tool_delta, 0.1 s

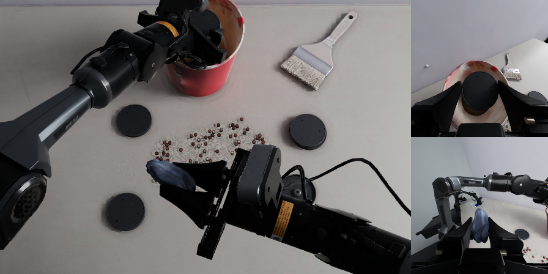R -43 551 177, -94 2 34, 33 35 88, 30. L -15 656 502, 42 55 72, 86 1 -51, 73. Camera 850, -1 92 40, 100 1 0

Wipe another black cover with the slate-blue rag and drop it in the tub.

R514492500504506502470 L497494505501498498521
